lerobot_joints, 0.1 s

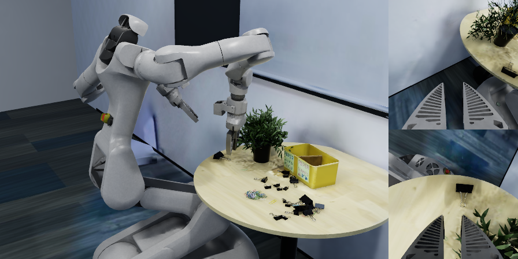R joints 35 -18 -119 -107 41 -37 42, 282 54 73, 2 15 -99, 82 56 10, 40. L joints 103 42 -43 -135 -22 71 -47, 277 394 112, 59 -26 -76, -40 -92 0, 40. Base. Camera -651 -1493 819, 41 84 -34, 90 -44 0
{"right_j1.pos": 35.4, "right_j2.pos": -18.4, "right_j3.pos": -119.4, "right_j4.pos": -107.1, "right_j5.pos": 41.4, "right_j6.pos": -36.9, "right_j7.pos": 42.4, "right_grip.pos": 33, "left_j1.pos": 102.6, "left_j2.pos": 42.4, "left_j3.pos": -43.3, "left_j4.pos": -135.1, "left_j5.pos": -22.2, "left_j6.pos": 70.6, "left_j7.pos": -47.1, "left_grip.pos": 33, "forward.pos": 0.0, "left.pos": 0.0, "turn_left.pos": 0.0}

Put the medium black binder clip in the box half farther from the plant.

{"right_j1.pos": 37.5, "right_j2.pos": -24.8, "right_j3.pos": -123.5, "right_j4.pos": -108.3, "right_j5.pos": 36.7, "right_j6.pos": -30.7, "right_j7.pos": 46.6, "right_grip.pos": 35, "left_j1.pos": 102.6, "left_j2.pos": 42.4, "left_j3.pos": -43.3, "left_j4.pos": -135.1, "left_j5.pos": -22.2, "left_j6.pos": 70.6, "left_j7.pos": -47.1, "left_grip.pos": 34, "forward.pos": 0.0, "left.pos": 0.0, "turn_left.pos": 0.0}
